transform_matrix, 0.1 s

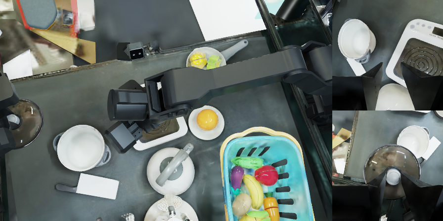R -139 -299 188, -4 22 -98, 97 22 1, 23. L -79 -47 103, -14 -39 -91, -48 83 -28, 32. Camera 119 -29 781, -30 9 -95, 27 96 1
right matrix: -0.221 0.975 -0.038 -0.139 0.950 0.224 0.216 -0.299 0.219 0.012 -0.976 0.188; gripper: 0.023
left matrix: -0.867 -0.480 -0.136 -0.079 -0.399 0.830 -0.389 -0.047 0.300 -0.283 -0.911 0.103; gripper: 0.032

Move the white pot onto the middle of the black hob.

right matrix: -0.223 0.974 -0.039 -0.139 0.950 0.226 0.214 -0.299 0.217 0.011 -0.976 0.189; gripper: 0.017
left matrix: -0.876 -0.460 -0.144 -0.081 -0.370 0.834 -0.409 -0.062 0.308 -0.305 -0.901 0.102
